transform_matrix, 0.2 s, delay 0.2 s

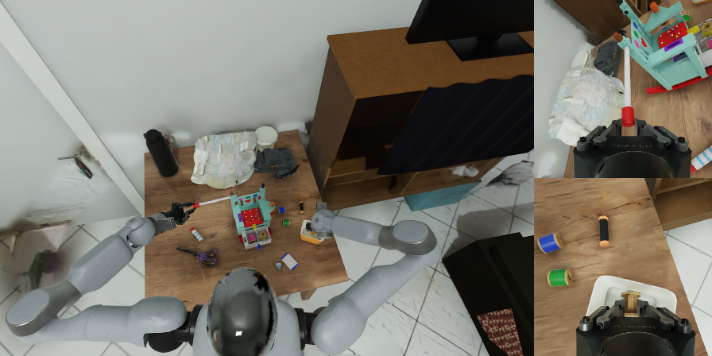R 460 -262 55, 28 -2 -96, -6 -100 0, 18. L 484 269 221, 66 -44 -61, -74 -23 -63, 19. Camera -81 -37 1403, 52 0 -86, 3 -100 2
right matrix: 0.960 -0.058 0.275 0.460 -0.056 -0.998 -0.015 -0.262 0.275 -0.001 -0.961 0.055; gripper: 0.018
left matrix: -0.132 -0.741 0.658 0.484 -0.870 -0.231 -0.435 0.269 0.475 -0.630 -0.614 0.221; gripper: 0.019

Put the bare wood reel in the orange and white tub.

right matrix: 0.960 -0.057 0.275 0.460 -0.055 -0.998 -0.014 -0.262 0.275 -0.001 -0.961 0.043; gripper: 0.000
left matrix: -0.132 -0.741 0.658 0.483 -0.870 -0.232 -0.435 0.269 0.475 -0.630 -0.614 0.221; gripper: 0.000
